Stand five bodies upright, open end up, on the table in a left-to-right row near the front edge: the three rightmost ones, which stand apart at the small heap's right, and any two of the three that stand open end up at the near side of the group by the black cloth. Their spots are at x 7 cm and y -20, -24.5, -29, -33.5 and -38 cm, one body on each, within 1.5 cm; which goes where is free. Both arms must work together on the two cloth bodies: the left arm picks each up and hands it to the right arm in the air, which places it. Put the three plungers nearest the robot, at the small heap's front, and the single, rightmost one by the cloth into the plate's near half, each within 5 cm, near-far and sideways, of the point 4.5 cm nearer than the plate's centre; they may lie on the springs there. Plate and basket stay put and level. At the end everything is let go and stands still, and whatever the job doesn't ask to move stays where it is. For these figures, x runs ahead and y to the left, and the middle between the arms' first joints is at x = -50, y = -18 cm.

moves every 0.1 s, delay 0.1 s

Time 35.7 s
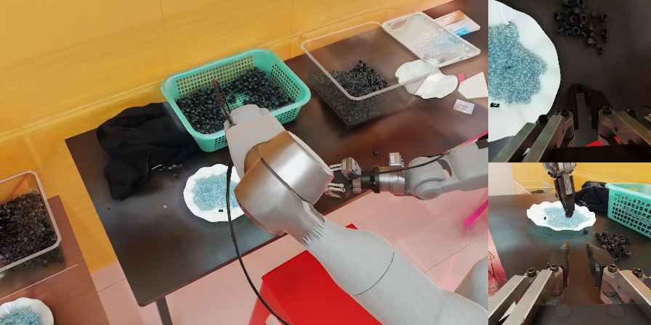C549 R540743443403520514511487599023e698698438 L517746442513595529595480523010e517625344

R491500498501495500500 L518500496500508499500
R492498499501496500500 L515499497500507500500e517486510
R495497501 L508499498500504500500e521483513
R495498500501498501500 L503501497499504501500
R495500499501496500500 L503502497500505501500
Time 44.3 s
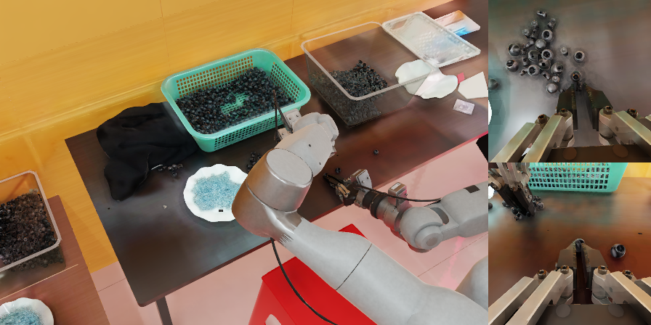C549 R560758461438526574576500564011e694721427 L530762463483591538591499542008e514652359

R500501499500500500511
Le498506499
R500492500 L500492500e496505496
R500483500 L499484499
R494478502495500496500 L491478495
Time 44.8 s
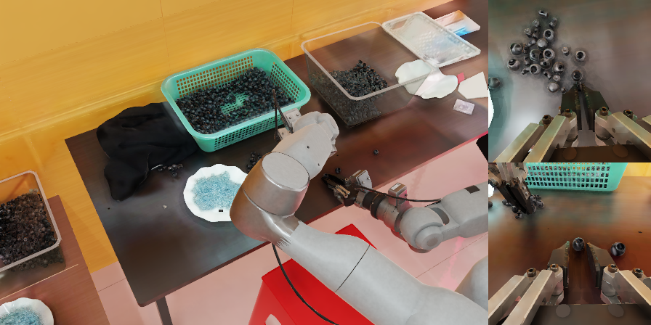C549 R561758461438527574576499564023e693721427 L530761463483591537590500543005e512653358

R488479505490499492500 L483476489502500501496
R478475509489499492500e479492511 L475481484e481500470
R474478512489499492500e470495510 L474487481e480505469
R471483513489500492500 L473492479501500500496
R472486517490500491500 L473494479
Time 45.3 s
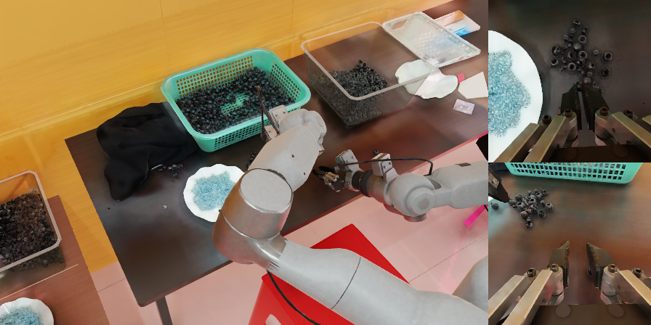C549 R552752462443551565575500566023e684717432 L519753456482590539590500543005e506652347

R471488517490500491500 L471495479502500501496
R472490519490501491500 L471495480
R471493518489500490500 L471497478
R473494519489500490500e457464513 L472497480501500501496
R485494516494502495500e475464513 L482498487
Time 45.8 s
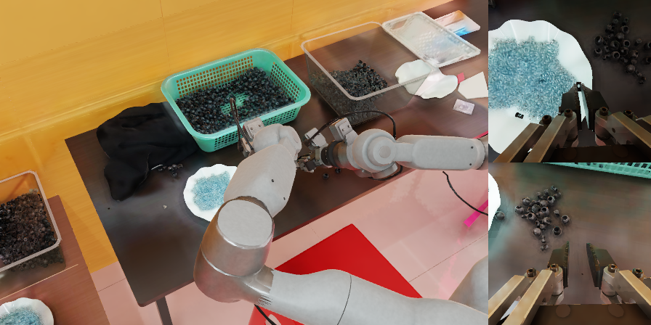C549 R537750467454573550574500568023e663710437 L505751445482589541590499543005e500652332

R488495516497501495500 L486500489
R487503508494499493500 L485499489501501501496
R485499509494500494500 L481500488
R490498510496501496500e483470505 L488499492e500491492
R494499508496501497500e487467506 L491500494e501489495
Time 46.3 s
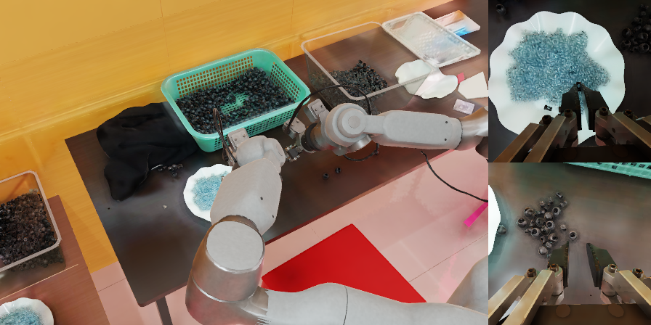C549 R529751471462583540574501568023e649697439 L497752439482589541591499542005e497652324

R497499509497501496500 L490500495501500502496
R496501506497500496500 L491502495
R496502504497500497500e489479501 L493502495
R497501504497500498500e491474502 L494501496
R498499507499500497500 L494501496e502492498
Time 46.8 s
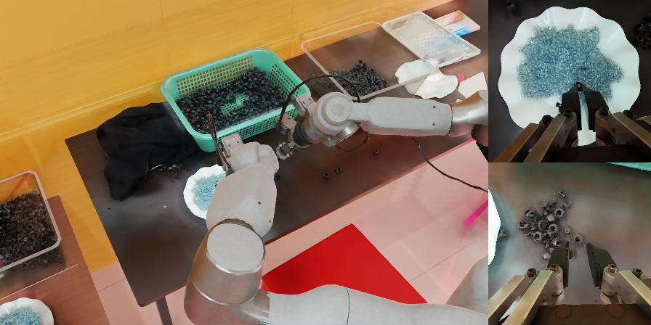C549 R528752473466587535574501568023e644687440 L493753437480589542591500542005e498650322

R497500505498500497500 L493502496501500500496e502490498
R498501502e492481500 L494500497
R499499503e497482501 L496499499
R501496505 L499497501
R500498502 L499497501
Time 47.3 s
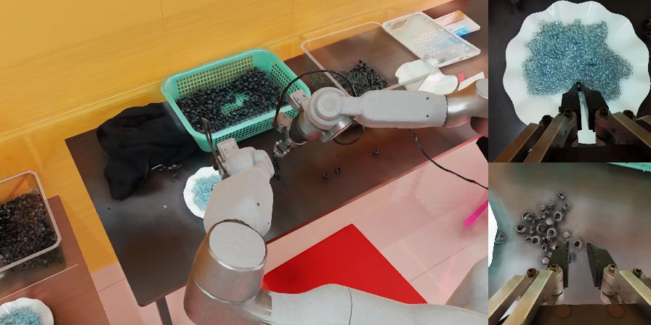C549 R527753474469589533574500568023e641680440 L492754435481588543591499542005e498648321

L499498501
R500498501 L499498501
L499498501
hold
hold
hold
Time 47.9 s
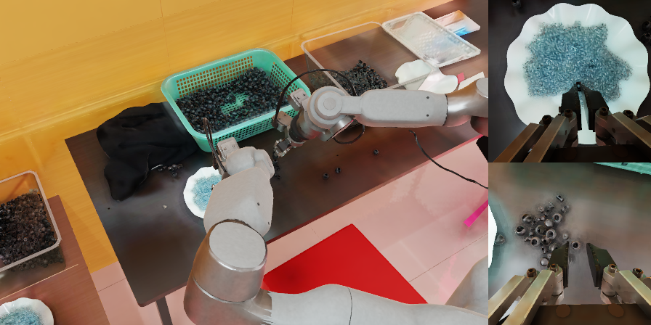C549 R527753474469589533574500568023e641680440 L491754436481588543591499542005e498648321

hold
R500506500500500500494 L500503500
R499512500500500500494 L500506500
R500516500 L501508499
R500517499e495492499 L501508498
R500512499e495487499 L501507499e503494505
R501506503 L501506499e503492506
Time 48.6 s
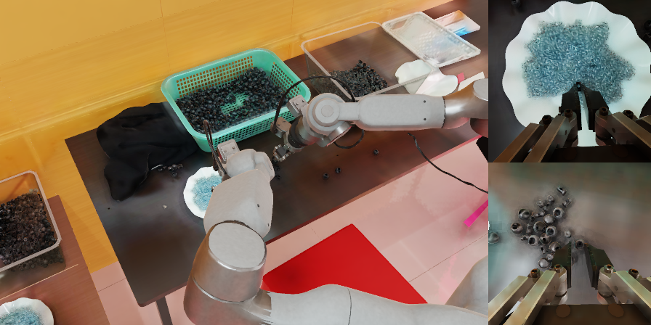C549 R526758474469589532574501568018e640679440 L491756436480588543591499542005e498649322

R500502502 L499502499
R500502500
R500502500500500500490e497489499 L500501500500500500514
R500502500500500500490e496486499 L500502500500500500509
R501499503501500499493 L500501500500500500507e502494504
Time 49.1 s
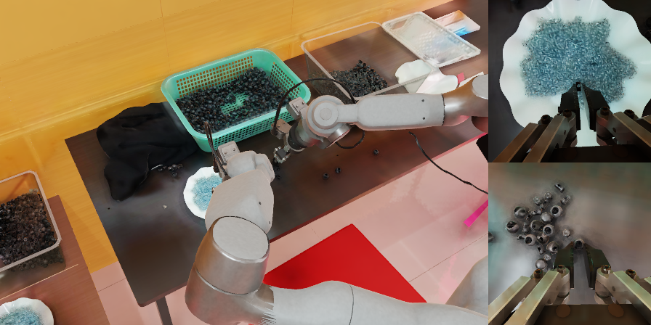C549 R526759474469589533574501568010e639676440 L491757436480588543591500542013e499646323

Le502494503
R499492499 L499491499
R499484498 L500484499
R509479498 L507481506500495500500
R520479497 L515483511499490499500
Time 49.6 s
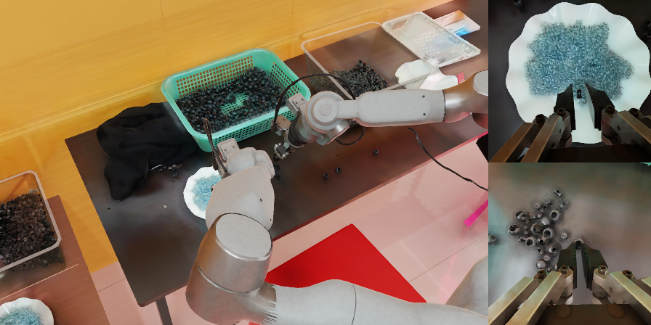C549 R527754474469589533574500568010e642672441 L491752435478588542589500546014e500644325

R530486498 L523489516499491499514
R532491495e532481509 L523493518500492500514
R534496494e533482507 L523498518500492500510
R535498495 L524500517499492499500
R536501495 L523501517499493499500e503517523
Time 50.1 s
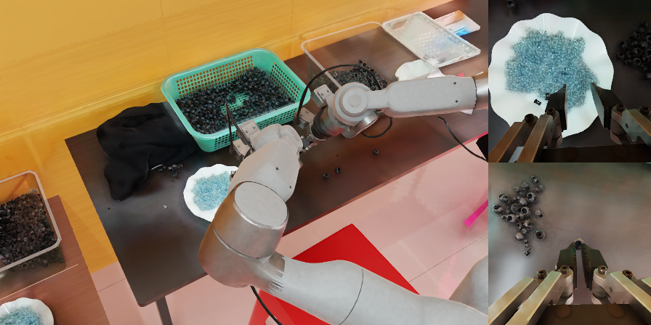C549 R542749474469589533574500567010e655667445 L502749443474589537581499559027e504642335

R536502495 L522502518500493500500e501525521
R536502495 L525505518500492498500
R536503495 L527505518499492498500
R536505495e533489499 L523504518500492500500e507524526
R535506495e531488498 L521505517500493500500e505532523
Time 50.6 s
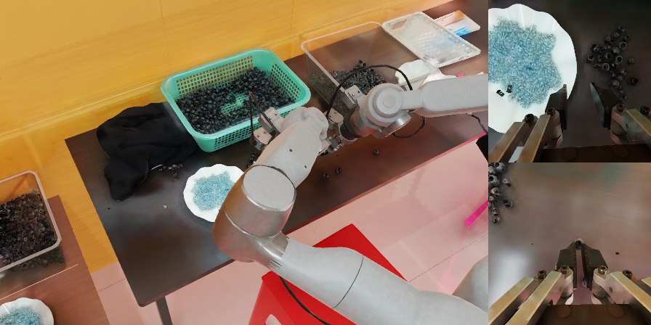C549 R560750474469589533574500567010e673665446 L514750451469590531572500570027e507649348

R522504496 L517507511500496498500
R519505496 L514505510500496498500
R520506495 L511505509500494499500e506521514
R522507497 L513506510499495500500e506526515
R514506495e510489497 L512507507500496499500
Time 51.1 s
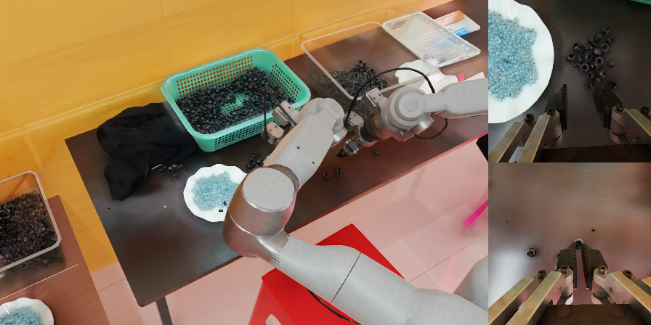C549 R572751473469589534574500567010e684663445 L521752456467590528565500576027e509660355

R511506496e506488498 L509505506500497499500
R511507497 L505505504500497500500
R510508498 L505506504500497500500e504515507
R509507497 L504506503499497500500e503517506
R509507497 L506507503499497498500
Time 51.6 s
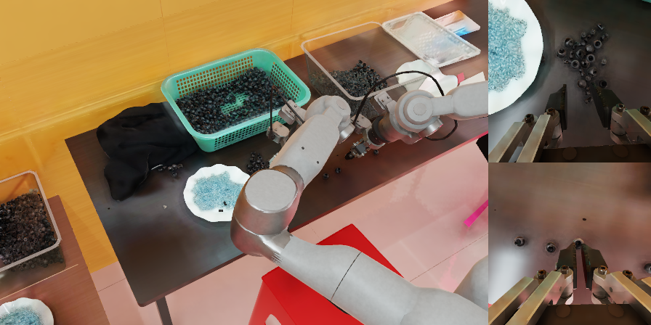C549 R577753473469589534574500568010e688661445 L524754458466591525560500580027e512666360

R509508496e503491498 L506505504500497499500
R508509496e501490498 L504504503
R506506498 L504504502
R503503498 L502502501e501506502
R502502498 Le501506501
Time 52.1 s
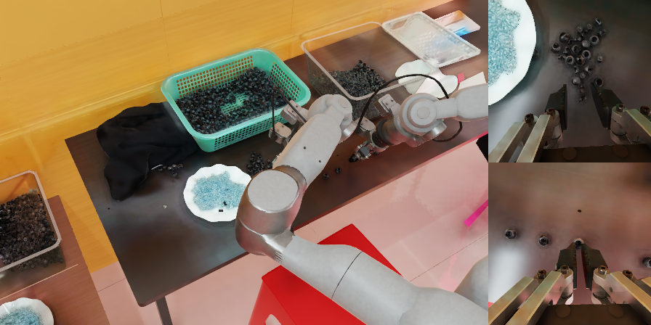C549 R579755473469589533573500568010e689659444 L526755460466591524558500582027e513669362

R502502498 L502502501
R502502498
R502502498
R501502498
hold
